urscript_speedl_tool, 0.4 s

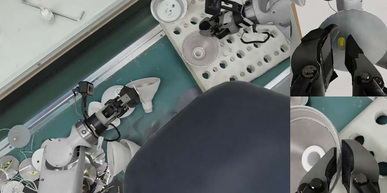R 177 892 349, -77 64 -9, 14 31 94, 4. L -34 819 143, 76 -10 64, -9 -99 -6, 6. Camera 1049, 0 99 16, 100 0 0

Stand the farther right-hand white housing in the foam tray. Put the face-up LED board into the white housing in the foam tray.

speedl(in_tool([-0.002, 0.000, -0.001, 0.00, -0.01, -0.01]), a=5) # right
rq_move(255) # right
speedl(in_tool([0.001, 0.004, 0.023, -0.12, 0.02, -0.03]), a=5) # left
rq_move(255) # left
